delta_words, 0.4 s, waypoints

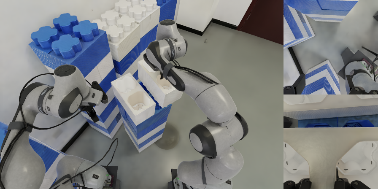R 108 731 622, 0 100 -2, -51 2 86, 28. L -262 725 348, 0 100 0, 59 0 -81, 70. Camera 1752, -1 83 55, 100 1 0

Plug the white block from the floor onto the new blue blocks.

R left 43 down 33 away 5 tipaway 1 ccw 2 close 28 L right 0 tipaway 0 close 1
